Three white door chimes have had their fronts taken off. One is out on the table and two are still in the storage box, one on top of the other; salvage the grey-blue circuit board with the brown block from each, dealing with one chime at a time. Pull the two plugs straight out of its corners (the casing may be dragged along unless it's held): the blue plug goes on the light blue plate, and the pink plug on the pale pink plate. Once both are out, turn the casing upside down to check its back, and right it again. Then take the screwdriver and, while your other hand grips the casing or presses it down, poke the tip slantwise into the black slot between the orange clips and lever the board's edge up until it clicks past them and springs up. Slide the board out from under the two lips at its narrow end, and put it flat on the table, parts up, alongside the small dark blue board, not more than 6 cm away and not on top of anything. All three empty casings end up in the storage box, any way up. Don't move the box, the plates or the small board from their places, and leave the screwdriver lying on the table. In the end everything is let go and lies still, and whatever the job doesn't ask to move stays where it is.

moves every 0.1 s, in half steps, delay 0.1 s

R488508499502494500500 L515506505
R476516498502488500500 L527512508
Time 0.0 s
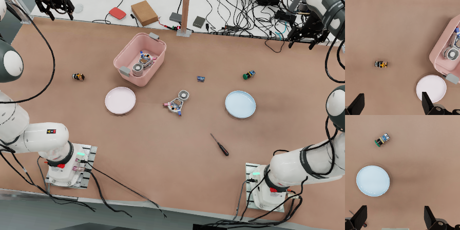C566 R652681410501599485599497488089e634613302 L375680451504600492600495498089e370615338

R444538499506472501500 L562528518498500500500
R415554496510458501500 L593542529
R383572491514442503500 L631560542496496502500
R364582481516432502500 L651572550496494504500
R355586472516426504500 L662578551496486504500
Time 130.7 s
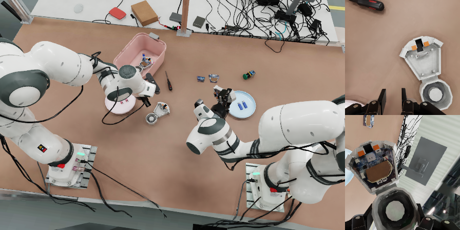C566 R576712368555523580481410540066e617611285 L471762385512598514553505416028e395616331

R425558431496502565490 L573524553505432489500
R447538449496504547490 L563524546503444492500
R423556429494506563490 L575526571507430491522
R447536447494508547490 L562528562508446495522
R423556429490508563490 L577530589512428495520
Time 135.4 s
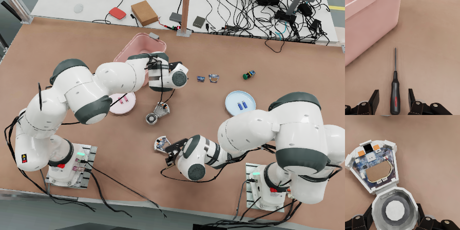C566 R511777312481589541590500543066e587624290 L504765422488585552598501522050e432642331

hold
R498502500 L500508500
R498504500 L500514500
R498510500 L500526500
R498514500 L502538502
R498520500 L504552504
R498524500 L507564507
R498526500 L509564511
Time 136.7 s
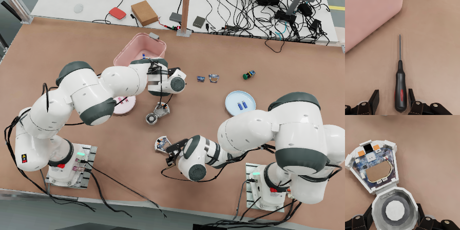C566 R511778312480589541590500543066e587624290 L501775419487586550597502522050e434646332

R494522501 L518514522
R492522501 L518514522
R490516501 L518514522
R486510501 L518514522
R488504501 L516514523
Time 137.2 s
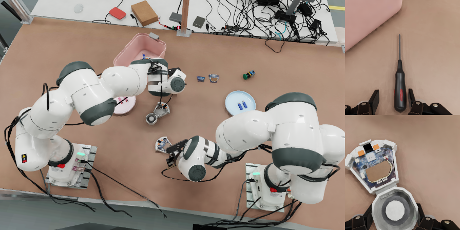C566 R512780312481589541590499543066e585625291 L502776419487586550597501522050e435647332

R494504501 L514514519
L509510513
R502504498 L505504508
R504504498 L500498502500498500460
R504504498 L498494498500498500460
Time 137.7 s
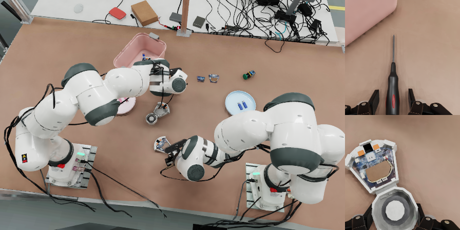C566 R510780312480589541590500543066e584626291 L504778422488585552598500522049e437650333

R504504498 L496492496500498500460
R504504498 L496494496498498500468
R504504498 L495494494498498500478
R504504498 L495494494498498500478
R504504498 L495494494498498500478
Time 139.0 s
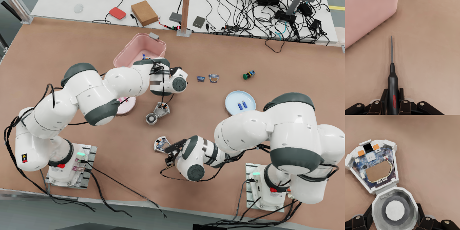C566 R510780312480589541590500543066e584626291 L504777423488585552597500523021e436650333

R504504498 L500458476490512501490
R504504498 L502442460484522502490
R504504498 L507430425470544503490
R504504498 L508424397458562504490
R504504498 L504430367451584509490
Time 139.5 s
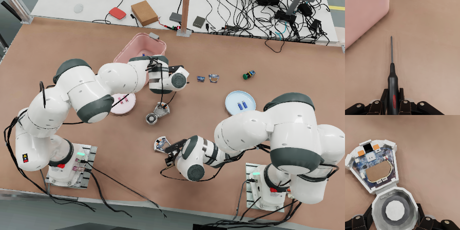C566 R510780312480589541590500543066e584626291 L507770417493588546599502511021e431643333

R504504498 L498438352449600509490
R504504498 L483448345453610512490
R504504498 L475458344457616516490
R504504498 L460462349468618519490
R504504498 L450462356474620519490
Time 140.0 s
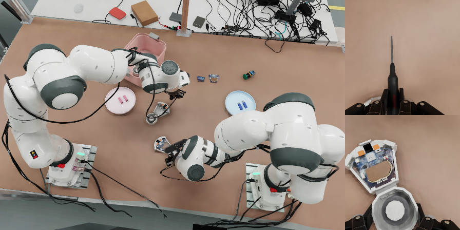C566 R510780312480589541590500543066e584626291 L508758389505599515586504449021e415628336

R504504498 L433462368480620520490
R504504498 L418458377484622520490
R504504498 L397456391490622521490
R504504498 L382452401492622521490
R504504498 L365452414498620518490
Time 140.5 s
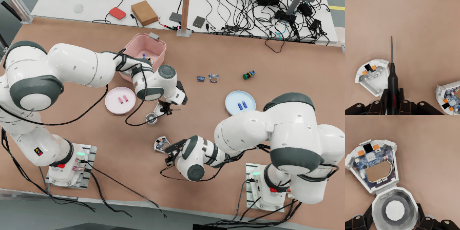C566 R510780312480589541590500543066e584626291 L495752364495600501523502403021e404620330

R504504498 L354452421500618518490
R504504498 L359460435503606514490
R504504498 L368466444505594512490
R504504498 L404480457505572506490
R504504498 L437492466504554504490
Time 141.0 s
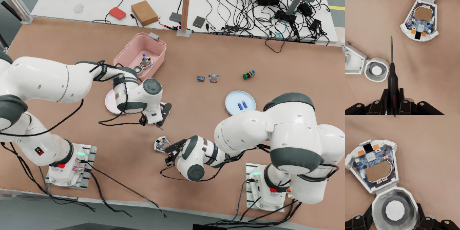C566 R510780312480589541590500543066e584626291 L471746350485599507455499411021e389612314

R504504498 L477504474502532500490
R504504498 L510512479500520496490
R504504498 L525516488499512494490
R504504498 L531516493499508494490
R504504498 L530514497499506494490
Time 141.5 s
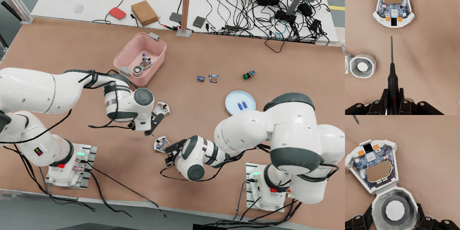C566 R510780312480589541590500543066e584626291 L464746345483598511442499419021e383610307

R504504498 L530514497497506494490
R504504498 L528514499498506496490
R504504498 L526514500498506496490
R504504498 L526514500498506496490
R504504498 L526514500500506496490
R504504498 L524512502500506496490
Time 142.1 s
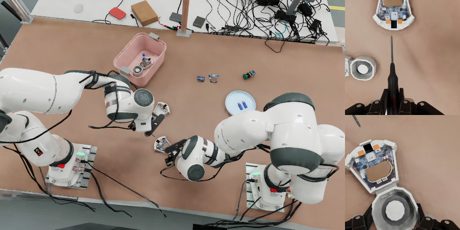C566 R510780312480589541590500543066e584626291 L465747344485598511441500419021e384610307

R504504498 L518508502
R504504498 L513502505
R504504498 L509496505
R504504498 L505494506
R504504498 L500494504
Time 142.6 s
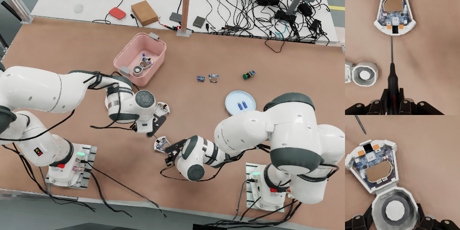C566 R510780312480589541590500543066e584626291 L468749344486598511439500421021e386611309

R504504498 L496496504
R504504498 L496498502
R504504498 L496498500
R504504498 L496498500
R504504498 L496498498
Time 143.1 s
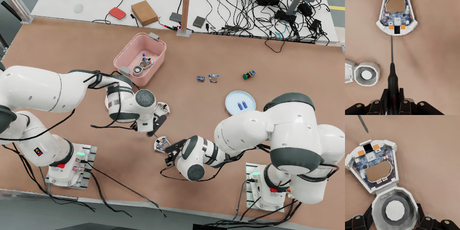C566 R510780312480589541590500543066e584626291 L468748344487598511439501421021e386611309

R504504498 L496498498
R504504498 L496498498
R504504498
R504504498
R504504498
R504504498
R504504498 L500498498
R504504498 L502500496498500502490
R504504498 L505502491496502502490
R504504498 L509506489496504504490
R504504498 L513512487494504505490
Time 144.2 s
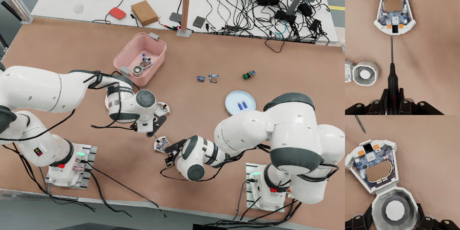C566 R510780312480589541590500543066e584626291 L467748344485598511439500421021e386611309

R504504498 L515518485494504505490
R504504498 L515522487494504503490
R504504498 L513524491
R504504498 L511520493
R504504498 L512516497
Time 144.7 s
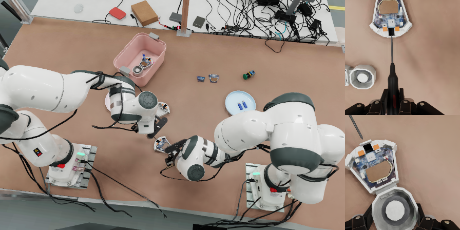C566 R510780312480589541590500543066e584626291 L468749342484598510437497422021e388611310

R504504498 L512512497
R504504498 L512510499
R504504498 L512510497
R504504498 L510510497
R504504498 L506506499
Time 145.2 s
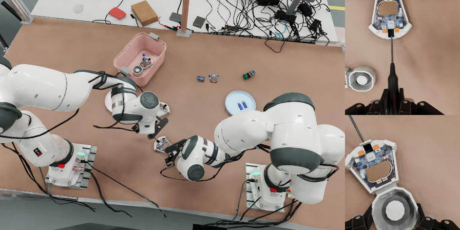C566 R510780312480589541590500543066e584626291 L469750342483598509436496423021e389611312

R504504498 L504504500
R504504498
R504504498
R504504498
R504504498 L498496502
R504504498 L498498502
R504504498 L498498502
R504504498 L498498500
R504504498 L498498500
R504504498
R504504498
R504504498
R504504498
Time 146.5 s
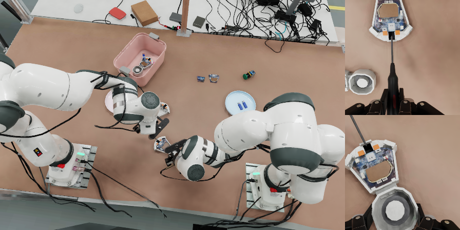C566 R510780312480589541590500543066e584626291 L470751342484598509436496423021e390612313

R504504498
R504504498
R504504498
R504504498
R504504498
R504504498
R504504498 L498500500
R504504498 L498504500
R504504498 L498506500
R504504498 L500512498
R504504498 L500516498
R504504498 L501522494
R504504498 L501526492
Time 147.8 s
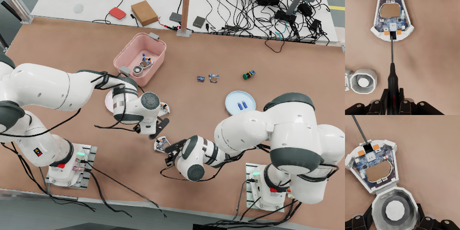C566 R510780312480589541590500543066e584626291 L470751342484598510437497423021e390612313

R504504498 L505530487
R504504498 L509534485
R504504498 L513536485
R504504498 L514536483
R504504498 L513532485
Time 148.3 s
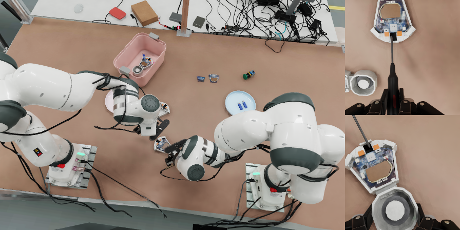C566 R510780312480589541590500543066e584626291 L471753341485598511437499423021e391612313

R504504498 L513528485
R504504498 L513524489
R504504498 L513520489
R504504498 L513518491
R504504498 L513518491
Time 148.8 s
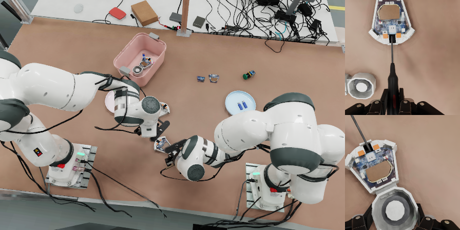C566 R510780312480589541590500543066e584626291 L471755341484598511437498423021e393612315

R504504498 L511518491
R504504498 L511518491494500499490
R504504498 L508516495491500495490
R504504498 L502514502491498491490
R504504498 L494510505487498487490
R504504498 L486508505484500483490
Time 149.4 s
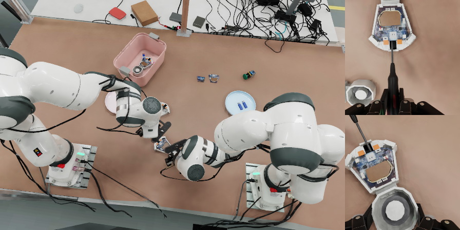C566 R510780312480589541590500543066e584626291 L474758339487599508437498422021e395613317

R504504498 L478508506482502482490
R504504498 L476508506484502479490
R504504498 L476508504486502477490
R504504498 L478506502488502475490
R504504498 L478504500488502475490
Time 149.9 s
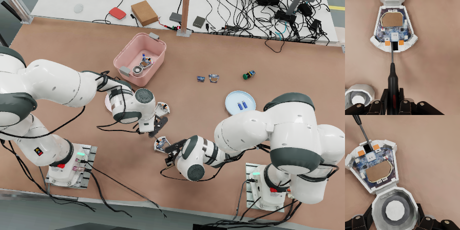C566 R510780312480589541590500543066e584626291 L472761341496600497437495422021e394613318

R504504498 L478502500488502475490
R504504498 L476508502488502475490
R504504498 L472512505490502477490
R504504498 L469518507490504477490
R504504498 L467524507490502479490
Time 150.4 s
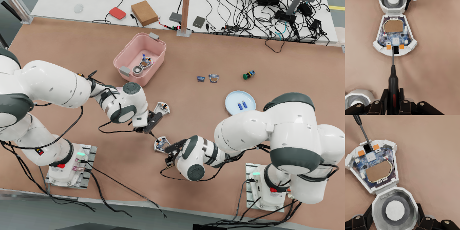C566 R510780312480589541590500543066e584626291 L472762342510599487437496422022e392613317

R504504498 L465528509490502481490
R504504498 L463534510490502483490
R504504498 L463532510495502490490
R504504498 L461538510497502490490
R504504498 L459542510495500490490
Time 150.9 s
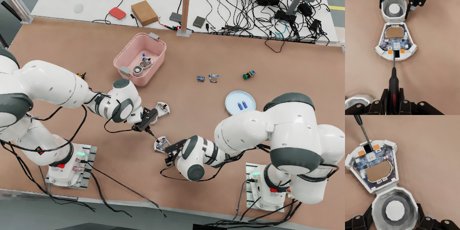C566 R510780312480589541590500543066e584626291 L473762342522596480436498423022e392612317

R504504498 L457546510493500491490
R504504498 L457550510493502493490
R504504498 L455550510496500496490
R504504498 L455552510496500498490
R504504498 L457550508
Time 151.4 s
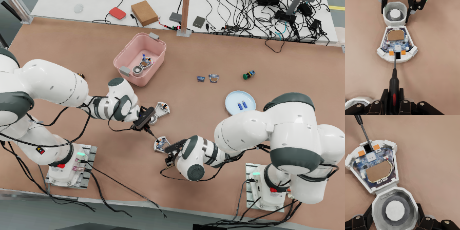C566 R510780312480589541590500543066e584626291 L472762342529593476436500423021e392613318

R504504498 L457550508
R504504498 L457548508
R504504498 L457548508
R504504498 L456548506
R504504498 L456548506
R504504498 L456548506
R504504498 L456548506
R504504498 L458544506
R504504498 L460540506
R504504498 L464530503
R504504498 L470520501
R504504498 L474508498
R504504498 L480498496
R504504498 L481494494
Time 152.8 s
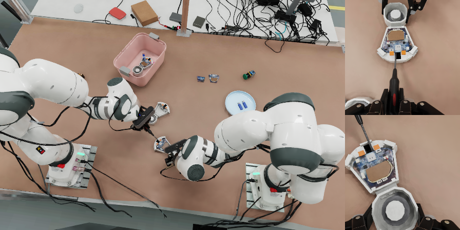C566 R510780312480589541590500543066e584626291 L472762343530592476436501423021e392613318

R504504498 L481492494
R504504498 L481492494
R504504498 L481492494
R504502498 L481492494
R504502498 L481492494
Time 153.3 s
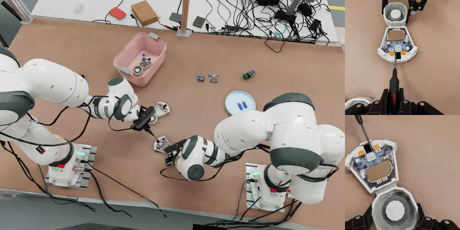C566 R510780312480589541590500543066e584626291 L473762343529592475436500423021e392613318

R504502498 L481492494
R504502498 L481492494
R504502498 L481492494
R504502498 L481492494
R504502498 L481492494
R504502498 L481492494
R504502498 L479488494
R504502498 L477484494
R504502498 L475480494
R504502498 L475478494
R504502498 L475478494
R504502498 L475478494
R504502498 L476478496
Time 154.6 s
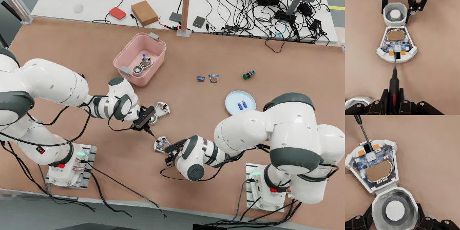C566 R510780312480589541590500543066e584626291 L472762342529593475436499423021e392613318

R504502498 L476478496
R504502498 L478478498
R504502498 L482478504
R504502498 L488482505
R504502500 L492488503
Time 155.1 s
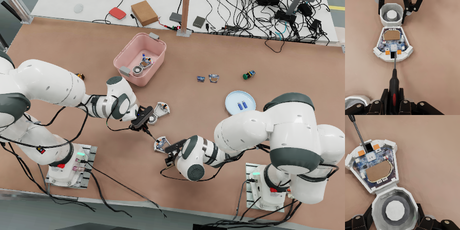C566 R510780312480589541590500543066e584626291 L470761341528592474436498423021e390612316

R504502500 L498494502
R504502500
R504502500 L504504500
R504502500 L506506499
R504502500 L506506499
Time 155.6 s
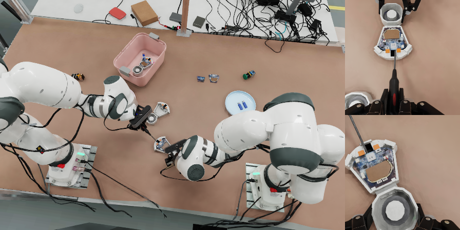C566 R510780312480589541590500543066e584626291 L469759342528593475436499423021e387611313

R504502500 L506506499
R504502500 L506506499
R504502500 L506506499
R504502500 L506506499
R504502500 L506506499
R504502500 L506506499
R504502500 L506506499
R504502500 L506506499
R504502500 L506504499
R504502500 L504504500
R504502500 L504502500
R504502500
R504502500
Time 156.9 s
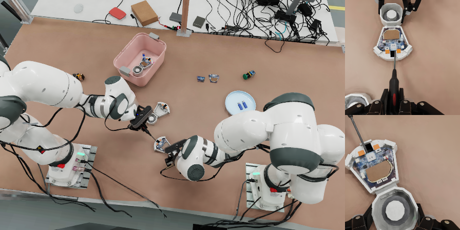C566 R510780312480589541590500543066e584626291 L469760342528593475436499423021e388611314

R504502500
R504502500
R504502500
R504502500 L500498502
R504502500 L500500504
R504502500 L502502504
R504502500 L504504504
R504502500 L506508503
R504502500 L508510503
R504502500 L508508503
R504502500 L510508503
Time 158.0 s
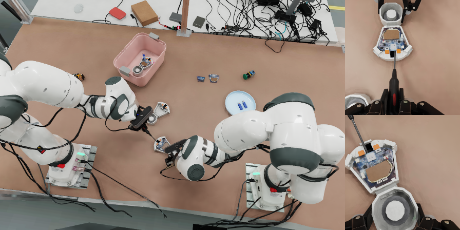C566 R510780312480589541590500543066e584626291 L470760341528593475436498423021e389612315

R504502500 L509506505
R504502500 L507504505
R504502500 L505504506
R504502500 L505502506
R504502500 L503504506
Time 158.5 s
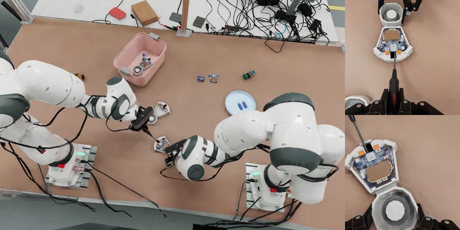C566 R510780312480589541590500543066e584626291 L470761341528593474436498423021e390612316

R504502500 L503504508
R504502500 L501508508
R504502500 L497510508
R504502500 L495514509
R504502500 L493516509
R504502500 L491520509
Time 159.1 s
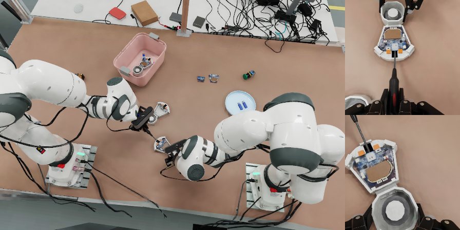C566 R510780312480589541590500543066e584626291 L470762342528593475436499423021e390612317

R504502500 L489520511
R504502500 L489522511
R504502500 L487524511
R504502500 L487526511
R504502500 L487528511
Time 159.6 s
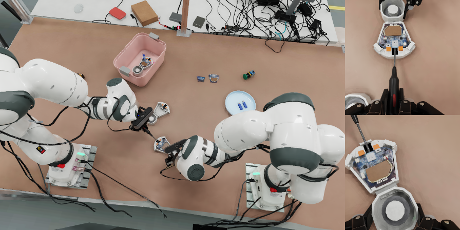C566 R510780312480589541590500543066e584626291 L470764342528593475436499423021e392613319

R504502500 L487530511
R504502500 L487532511
R504502500 L487530509
R504502500 L489528509
R504502500 L491522509
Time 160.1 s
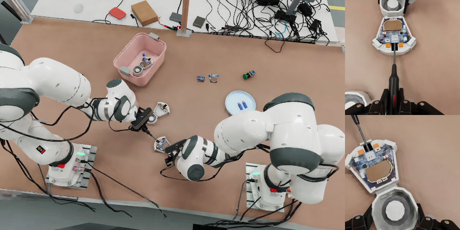C566 R510780312480589541590500543066e584626291 L469767343528593476436499423021e394614321

R504502500 L493516507
R504502500 L493512507
R504502500 L495508507
R504502500 L494504505
R504502500 L494502505
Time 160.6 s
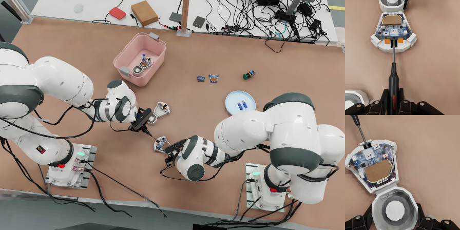C566 R510780312480589541590500543066e584626291 L468770344528593476436499423021e395615324

R504502500 L494502505
R504502500 L494502505
R504502500 L496502504
R504502500 L496500504
R504502500
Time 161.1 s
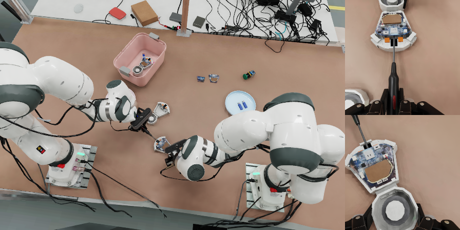C566 R510780312480589541590500543066e584626291 L468770344528593475436499423021e396615324

R504502500
R504502500
R504502500 L502498496
R504502500 L502498496
R504502500 L502498496
R504502500 L502498496
R504502500
R504502500
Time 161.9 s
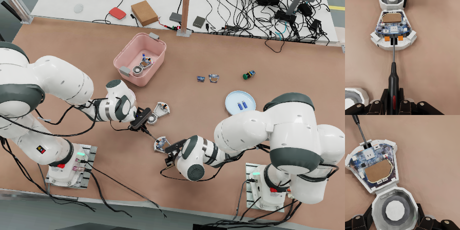C566 R510780312480589541590500543066e584626291 L467770345528593475436499423021e396615324

R504502500
R504502500
R504502500
R504502500
R504502500
R504502500 L498496502
R504502500 L494494505
R504502500 L483490514
R504502500 L474486521
R504502500 L461480530500504498490
R504502500 L449474535500508498490
R504502500 L439476536495522492490
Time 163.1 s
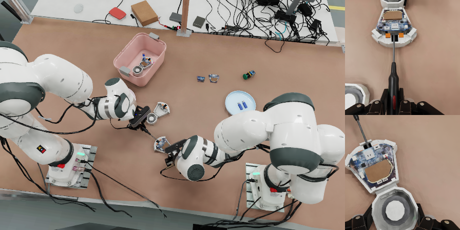C566 R510780312480589541590500543066e584626291 L465770347529592473436498423021e395615325

R504502500 L431478531493538489490
R504502500500502500520 L432492523489548487490
R504502500500502500520 L437504518487554487490
R504502500500502500520 L457518510489544491490
R504500500500500500514 L474532506493532495490
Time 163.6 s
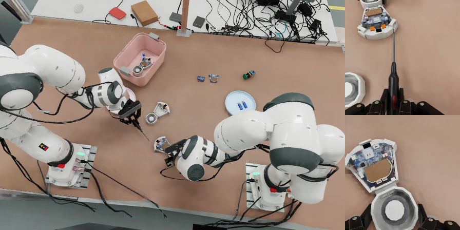C566 R511781312481589541590500543078e584626291 L455768352529587460420500441021e391615329

R496480500 L488544501496520498490
R494464503 L492548497496514502490
R486440497496498498500 L494542499498508502490
R479414494492496497500 L492536505500506504490
R454396480485488493500 L491528507
